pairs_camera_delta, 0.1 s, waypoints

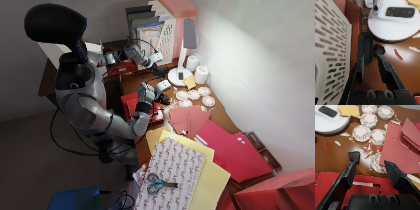R 45 -31 743, 62 21 76, 43 72 -54, 61. L 0 -239 897, 56 11 82, 33 88 -34, 27. Camera 647, 0 -60 -80

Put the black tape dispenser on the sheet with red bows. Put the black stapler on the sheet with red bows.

R: position x=+0 y=-10 z=+4 rotation rx=+0.0 ry=+0.7 rz=-1.6 grip=-1 | L: position x=+0 y=+0 z=+0 rotation rx=-0.1 ry=+0.0 rz=+0.0 grip=-1
